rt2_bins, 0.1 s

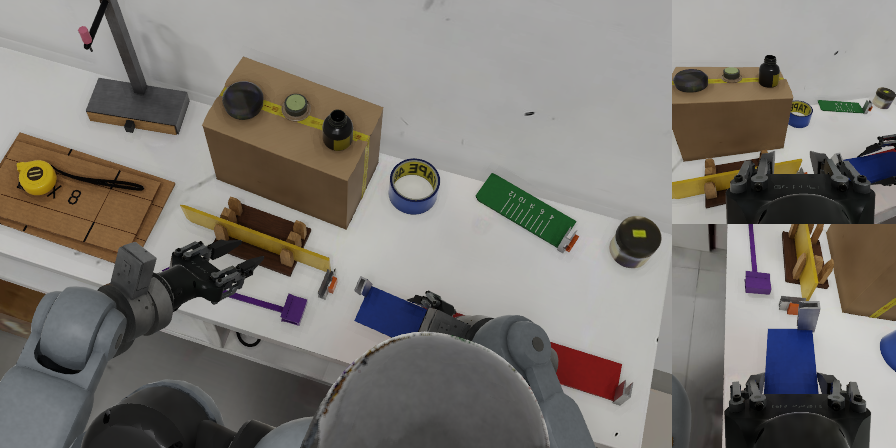R 371 69 63, 29 52 -80, 95 -9 29, 64. L 330 303 239, 76 -34 -55, -32 -94 13, 43. Camera -80 18 1300, 42 15 -90, 34 -94 0

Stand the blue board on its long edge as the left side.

0 130 125 129 125 122 129 113 133 120 132 120 128 124 154
